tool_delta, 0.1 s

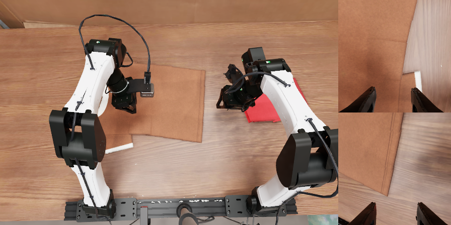R 184 778 294, -38 92 -4, 92 38 9, 36. L -126 770 289, 28 91 -29, 9 -33 -94, 35. Camera 906, 0 94 33, 100 0 0

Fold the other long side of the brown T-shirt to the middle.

R507496503499499508493 L495506508502497499501
